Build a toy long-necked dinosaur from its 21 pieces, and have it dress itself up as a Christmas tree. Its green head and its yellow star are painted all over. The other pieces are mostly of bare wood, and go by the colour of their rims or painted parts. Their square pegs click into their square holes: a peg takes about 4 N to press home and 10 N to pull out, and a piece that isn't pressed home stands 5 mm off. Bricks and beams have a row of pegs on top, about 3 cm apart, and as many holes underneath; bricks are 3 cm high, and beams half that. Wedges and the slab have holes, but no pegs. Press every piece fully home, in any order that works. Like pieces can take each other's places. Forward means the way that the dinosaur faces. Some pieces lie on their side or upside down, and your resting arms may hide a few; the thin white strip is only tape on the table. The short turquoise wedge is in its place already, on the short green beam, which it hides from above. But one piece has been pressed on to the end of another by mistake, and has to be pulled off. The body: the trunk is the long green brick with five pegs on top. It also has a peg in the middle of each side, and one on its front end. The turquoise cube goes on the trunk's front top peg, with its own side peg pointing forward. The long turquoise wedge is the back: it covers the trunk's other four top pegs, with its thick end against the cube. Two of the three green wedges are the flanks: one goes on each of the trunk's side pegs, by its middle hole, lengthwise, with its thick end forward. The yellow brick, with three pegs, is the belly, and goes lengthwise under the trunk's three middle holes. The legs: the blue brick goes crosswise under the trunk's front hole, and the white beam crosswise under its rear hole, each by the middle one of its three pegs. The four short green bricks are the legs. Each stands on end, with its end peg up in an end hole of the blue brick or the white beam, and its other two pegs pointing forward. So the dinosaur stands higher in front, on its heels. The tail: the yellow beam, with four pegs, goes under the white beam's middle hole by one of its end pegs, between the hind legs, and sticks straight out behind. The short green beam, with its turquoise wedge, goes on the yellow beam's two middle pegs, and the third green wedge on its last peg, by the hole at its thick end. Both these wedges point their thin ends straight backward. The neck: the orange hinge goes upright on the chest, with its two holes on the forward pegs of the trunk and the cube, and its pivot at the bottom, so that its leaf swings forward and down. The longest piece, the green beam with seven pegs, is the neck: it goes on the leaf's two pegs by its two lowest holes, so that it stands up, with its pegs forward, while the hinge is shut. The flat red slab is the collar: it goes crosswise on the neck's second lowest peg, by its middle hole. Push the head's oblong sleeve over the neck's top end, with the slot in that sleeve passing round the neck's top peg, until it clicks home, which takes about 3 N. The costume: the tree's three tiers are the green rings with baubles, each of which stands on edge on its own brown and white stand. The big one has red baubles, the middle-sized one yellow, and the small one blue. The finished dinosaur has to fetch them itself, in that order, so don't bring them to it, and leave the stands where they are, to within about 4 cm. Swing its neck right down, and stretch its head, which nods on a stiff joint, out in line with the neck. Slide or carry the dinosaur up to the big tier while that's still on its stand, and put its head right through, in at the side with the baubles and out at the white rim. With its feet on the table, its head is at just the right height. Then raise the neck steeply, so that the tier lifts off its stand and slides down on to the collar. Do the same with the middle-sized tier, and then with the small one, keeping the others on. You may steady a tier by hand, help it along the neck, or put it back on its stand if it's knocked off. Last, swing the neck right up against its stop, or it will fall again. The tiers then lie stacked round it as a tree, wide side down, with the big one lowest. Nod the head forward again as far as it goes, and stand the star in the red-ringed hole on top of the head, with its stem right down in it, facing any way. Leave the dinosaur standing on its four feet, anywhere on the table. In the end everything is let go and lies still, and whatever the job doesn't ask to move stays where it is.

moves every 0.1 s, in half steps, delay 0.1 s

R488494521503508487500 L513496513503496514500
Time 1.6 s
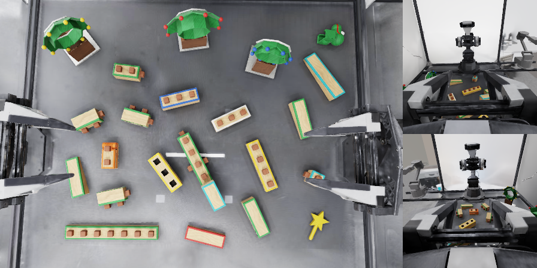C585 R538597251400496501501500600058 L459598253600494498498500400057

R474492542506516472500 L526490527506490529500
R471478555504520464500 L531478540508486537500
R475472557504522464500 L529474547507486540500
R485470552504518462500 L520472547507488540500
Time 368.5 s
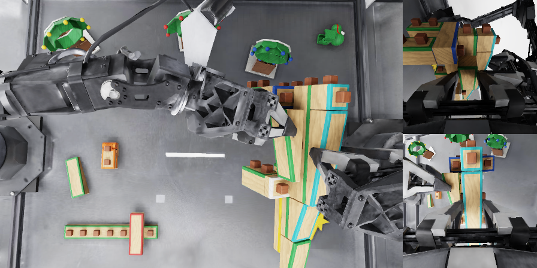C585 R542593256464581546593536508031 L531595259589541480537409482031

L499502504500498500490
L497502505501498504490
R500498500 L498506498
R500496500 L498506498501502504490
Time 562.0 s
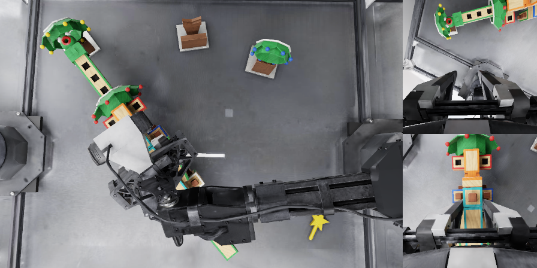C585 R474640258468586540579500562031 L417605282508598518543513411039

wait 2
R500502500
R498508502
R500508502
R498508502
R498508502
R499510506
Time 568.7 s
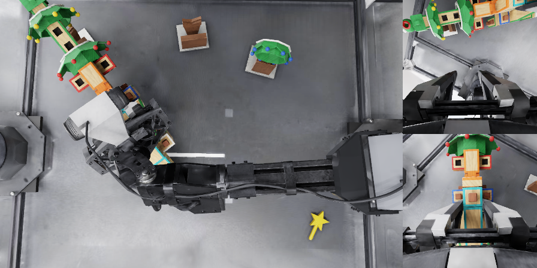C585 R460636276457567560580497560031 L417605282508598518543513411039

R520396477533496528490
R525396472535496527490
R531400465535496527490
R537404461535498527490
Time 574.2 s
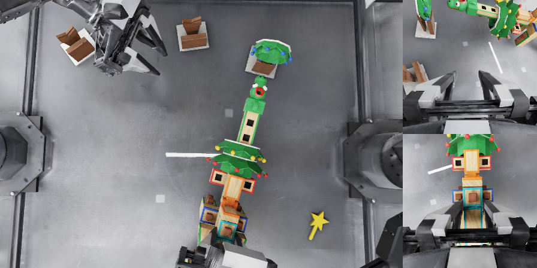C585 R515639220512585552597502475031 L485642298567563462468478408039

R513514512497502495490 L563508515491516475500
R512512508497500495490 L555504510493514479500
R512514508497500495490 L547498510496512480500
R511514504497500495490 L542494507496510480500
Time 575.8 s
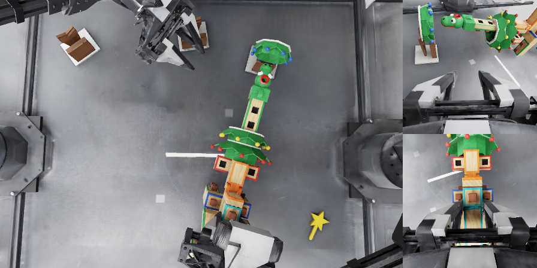C585 R517640226512585552596502474031 L501650302571546447451478416039

R509512494496500493490 L502482498
R508514492496500493490 L500486500
R507512494499498494490 L500494502
R505510497
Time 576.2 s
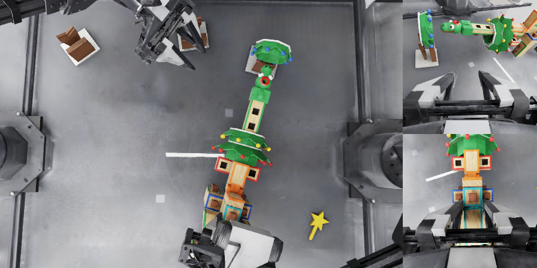C585 R517641226513585551596501474031 L501648302572545447450480416039

R503508497
R502506498
R500504498
R502506498
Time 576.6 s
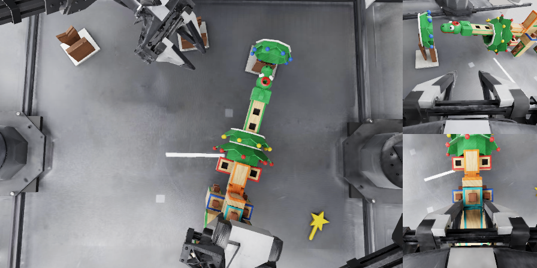C585 R518641226514585551597500474031 L501647302572545447450480416039

R500506498
R500504500
R500506502
R504510507
R504510509
R503508512
R503504512
R501500516500502500490
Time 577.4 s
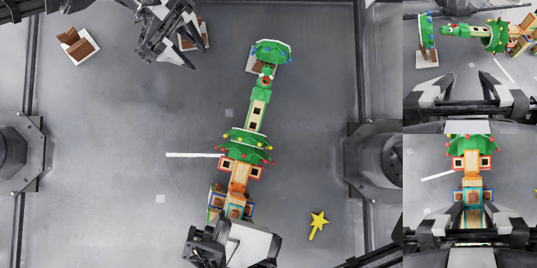C585 R519644226515585551597498475031 L501647302572545447450480416039

R502496518
R503494522
R503492522
R504492526
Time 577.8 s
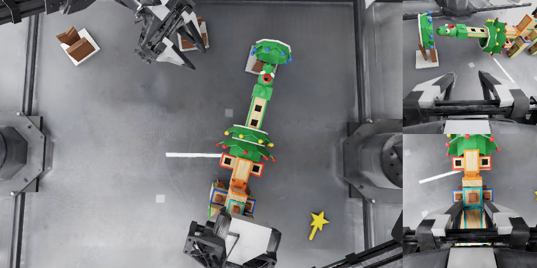C585 R520645228516584551597497475031 L501647302572545447450480416039

R502492530
R503492532
R503492532
R504492530
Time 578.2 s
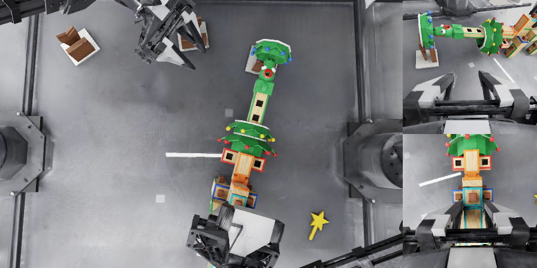C585 R521645232516585551597497475031 L501647302572545447450480416039

R501492524
R501492522
R502492526
R501492524
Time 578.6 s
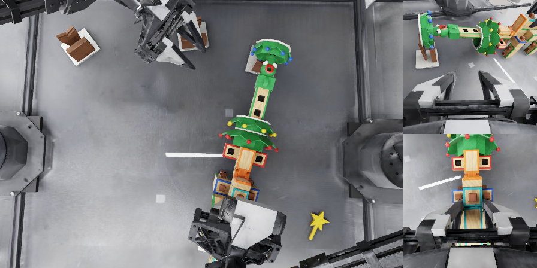C585 R521645234515585551597497475031 L501647302572545447450480416039

R500492518
R497492515
R498492511
R498492509
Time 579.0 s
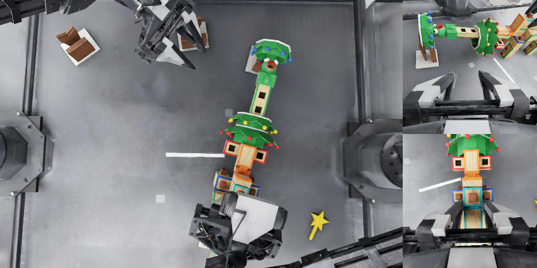C585 R522645235516585551597497474031 L501647302572545447450480416039

R498492511
R498490509
R499492504
R500494498
hold
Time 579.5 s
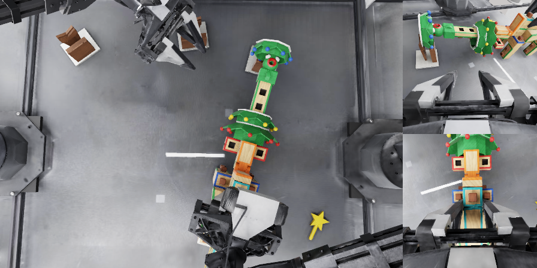C585 R521644237515585551596498473031 L501647302572545447450480416039

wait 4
R501498504
R502498510
R503498516
R504498518
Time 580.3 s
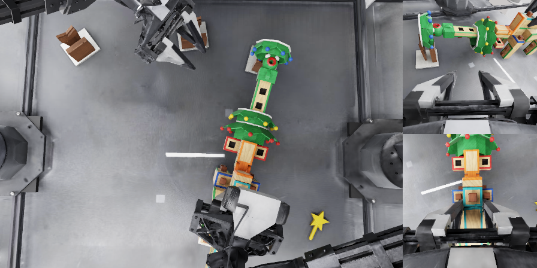C585 R522643237515585551597499474031 L501647302572545447450480416039

R503500522498502502490
R503500522
R505500521
R505500523
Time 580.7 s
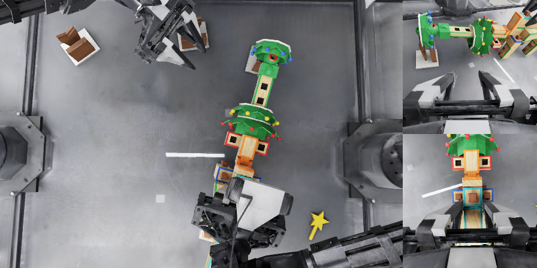C585 R523643241514585550596500474031 L501647302572545447450480416039

R505500523
R505502523
R505500523
R506502525
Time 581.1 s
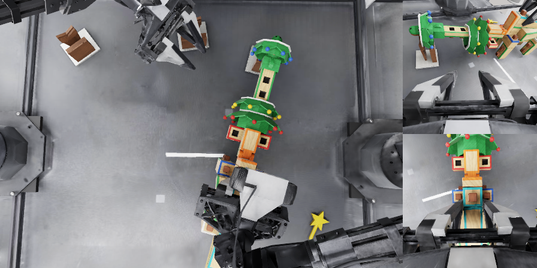C585 R524643244514585550596500474031 L501647302572545447450480416039

R503502524
R504502526
R506504525
R506502527
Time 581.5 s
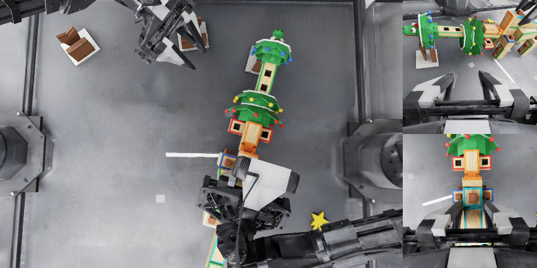C585 R525643248514586550596500474031 L501647302572545447450480416039

R506502527
R506502527
R506504529
R506504529
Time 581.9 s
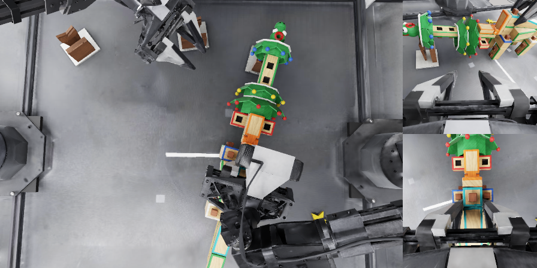C585 R526642252514586550596500474031 L501647302572545447450480416039

R504502530504500499490
R506500529507500496490
R505494521513500495490
R503492512517500494490
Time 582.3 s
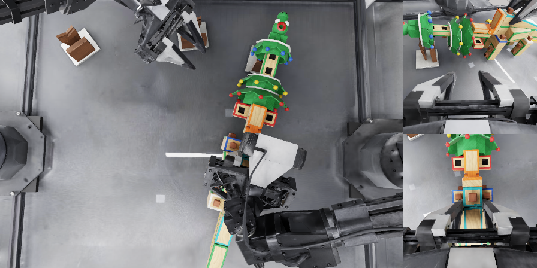C585 R527642257514584552597500474031 L501647302572545447450480416039

R499484504521500493490
R495478497525500492490
R490472492527494492490
R488470492529488492490
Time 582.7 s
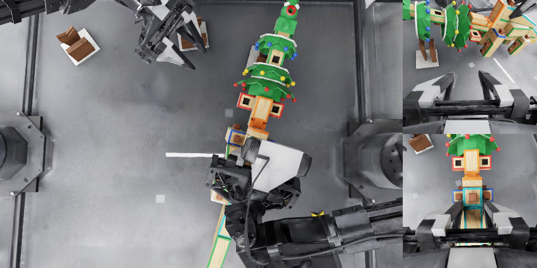C585 R528636258516576563597500475031 L501647302572545447450480416039

R486466491531482493490
R484464493533478491490
R485462489531476493490
R483458487532476495490
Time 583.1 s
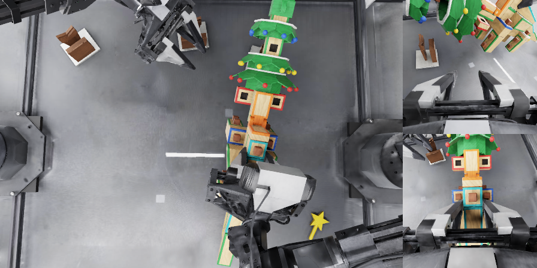C585 R527629257511566574599500485031 L501647302572545447450480416039

R484456483532474495490
R485452479532474497490
R486452474533474499490
R490450472533476501490
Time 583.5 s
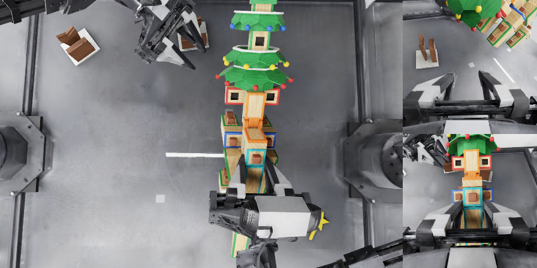C585 R524621254500552585600499501031 L501647302572545447450480416039

R491450467533476501490
R490450463533474503490
R492466475523482503490
R495482487513492503490
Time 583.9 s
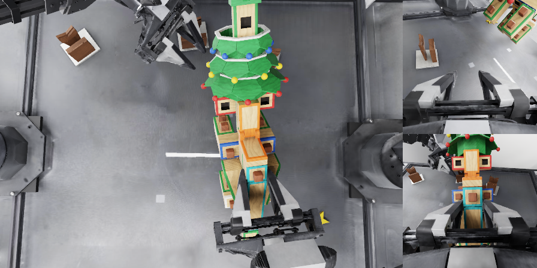C585 R523612247485537592599498517031 L501647302572545447450480416039

R497492497507498503490
R496496501
R497498503506500501490
R497498503506500501490
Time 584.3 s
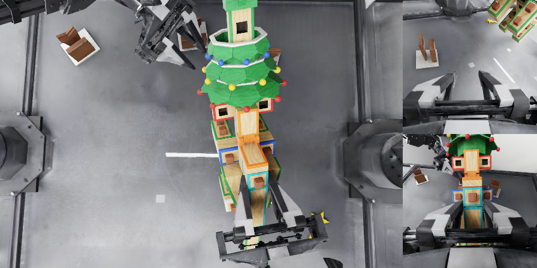C585 R523611247484536592598498518031 L501647302572545447450480416039

hold
hold
hold
R498504498
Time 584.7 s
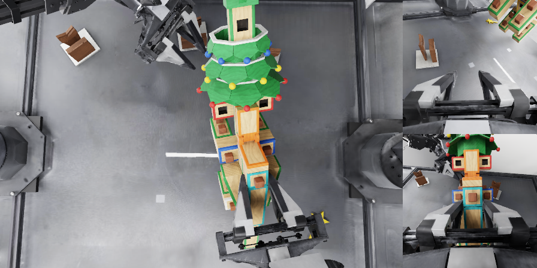C585 R523611247484534593598499518031 L501647302572545447450480416039

R498504500
R498504498
R497514488493494497490 L474482502495496503507
R497522478485488495490 L449466503485492507507
R496528470476482493490 L429452505481490508500
R499520476481486496490 L444464508487492505500
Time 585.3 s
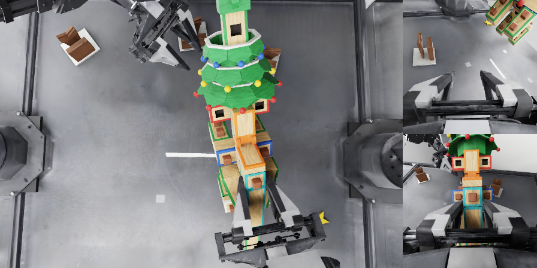C585 R521615245481540590597497522031 L496643302572544446454472416046

R501512475479486496490 L443468502485492505500
R500512473477486497490 L435464494481492508500
R501514469472482496490 L425456492480490511500
R501508475481486498490 L444470498485492507500
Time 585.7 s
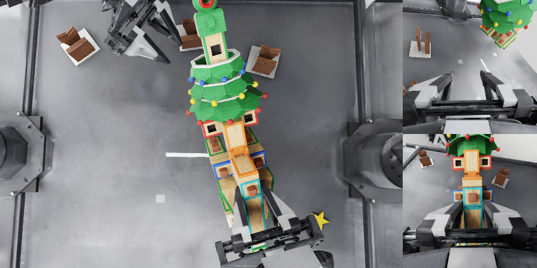C585 R521618242476549584596497529031 L488638302573542445459463417046

R502510473481486496490 L443474494485492507500
R500512471476484495490 L435472483479492509500
R501514465472482494490 L422464482477490509500
R502508471479486496490 L445476490485492505500
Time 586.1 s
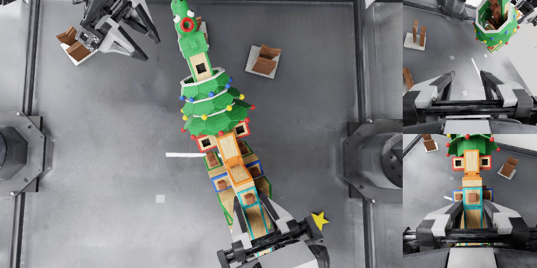C585 R520622237471560575592497538031 L476630301574539445466451420046

R501512467476486495490 L443480484481492508500
R500516461474482491490 L436480477472490512500
R498516464474484491490 L440480480475492509500
R499530476481490496490 L441488484472490510500
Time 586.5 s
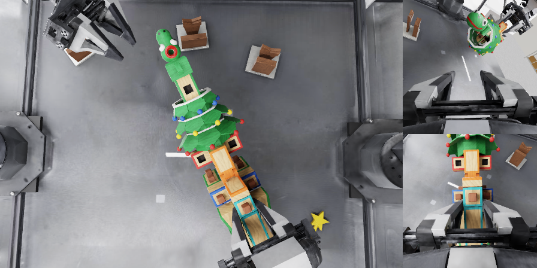C585 R520627232469569565589496546031 L466625299575535445473440425046

R501546485487494499490 L442492480466488514500
R502554491492496500490 L448500487460486515500
R500558492494498501490 L458506493460486513500
R499550494 L474518504457486511500
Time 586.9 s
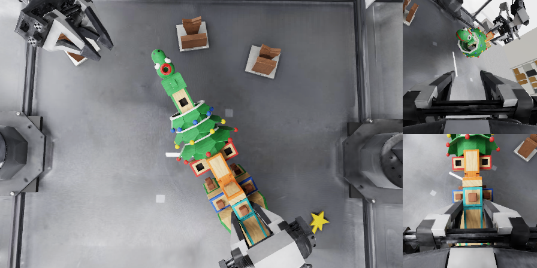C585 R520634230467572561587498549031 L458624297577530444484423438046

R499542494496500499490 L487526513457486509500
R494534501491500496490 L499544525455486510500
R491534506487500495490 L509558533455486512500
R490532512484502493490 L518570537455486512500
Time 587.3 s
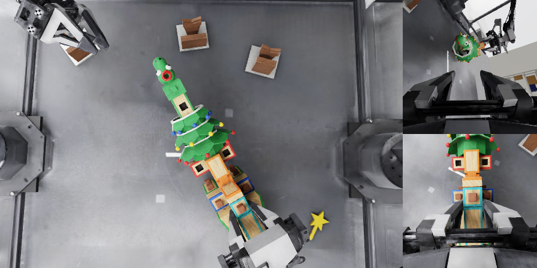C585 R519640231467574559587499549031 L458628301580521444494410458046

R491528516484502491490 L523572540457486511500
R496522509488500492490 L517552529471490506500
R497520507488500492490 L517546521477492505500
R497518505488500492490 L518546517477492505500
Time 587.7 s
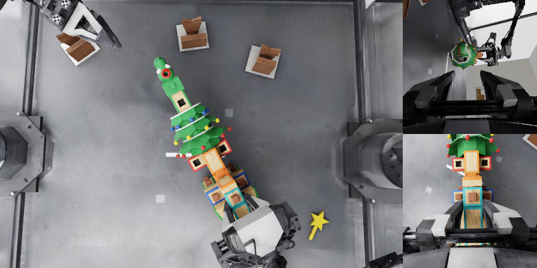C585 R518643234470578555587499549031 L462637306583514447501403476046

R497518505486500493490 L518548515477492507500
R500516500489500494490 L512534508485496505500
R501510496491500496490 L518524496490498502500
R502508491493500497490 L521518491492500502500
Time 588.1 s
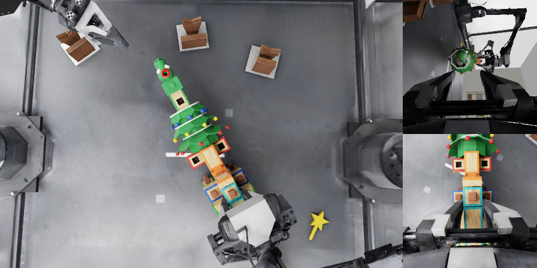C585 R517645235472580552587498549031 L464642309585512449505401485046

R503508493493500497490 L522518487495502503500
R503510493493500497490 L520516487495502503500
R503508493493500497490 L518514488
R505508493493500497490 L516514488496500501500
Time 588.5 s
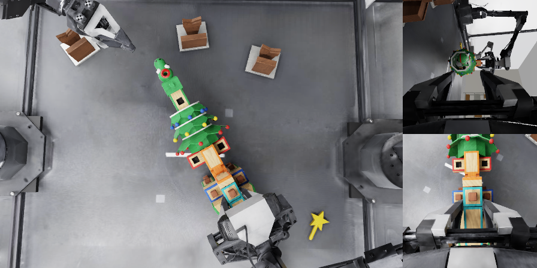C585 R517645236472581552587499549031 L467644308585511449506401488046

R504506491 L516516488496500501500
R502506491 L514516489
R503506493 L508512488
R503506493 L504510489
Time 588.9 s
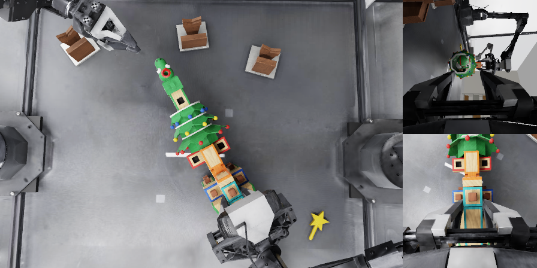C585 R517645236473582551587499549031 L470645308586511450506401489046

R503506493 L500508492
R503506493 L500508492
R503506493 L500508492
R503504493 L500508492
R503506493 L500506492
R503506493 L498506492
